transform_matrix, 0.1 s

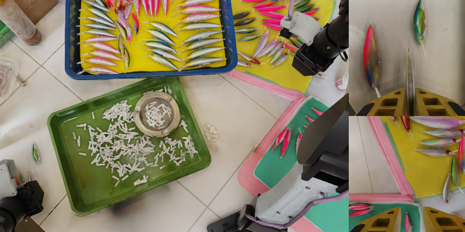R 287 -399 119, 5 9 -99, 43 -90 -6, 22. L 277 294 27, 43 -18 -89, -1 -98 20, 7. Camera 144 -16 768, 21 -9 -97, -39 -92 0
right matrix: 0.902 0.429 0.052 0.287 0.423 -0.901 0.094 -0.399 0.088 -0.063 -0.994 0.119; gripper: 0.022
left matrix: 0.904 -0.008 0.426 0.277 0.077 -0.981 -0.181 0.294 0.420 0.196 -0.886 0.027; gripper: 0.007

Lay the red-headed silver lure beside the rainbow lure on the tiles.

right matrix: 0.872 0.489 -0.013 0.281 0.489 -0.872 0.009 -0.456 -0.006 -0.014 -1.000 0.091
left matrix: 0.912 0.001 0.411 0.272 0.078 -0.982 -0.170 0.297 0.404 0.187 -0.896 0.011; gripper: 0.000
